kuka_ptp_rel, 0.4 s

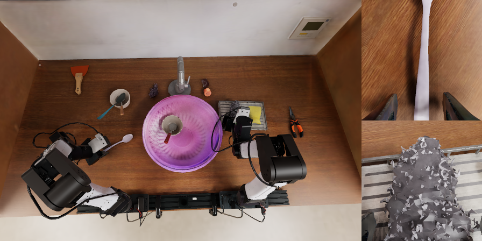R joints 3 103 22 47 11 7, 379 -266 34, 82 -16 -55, -19 -98 -1, 87. L joints 43 99 49 -42 27 102, 233 366 18, 26 -38 -89, -84 -55 -1, 40. Camera 28 25 915, 36 -2 -93, -3 -100 1

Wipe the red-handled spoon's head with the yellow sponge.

R: PTP_REL {A1 -0.01, A2 -4.82, A3 0.86, A4 -5.65, A5 -0.01, A6 0.01}
R: GRIP(88.3)
L: PTP_REL {A1 -0.57, A2 -2.59, A3 1.12, A4 -3.10, A5 0.01, A6 -0.69}
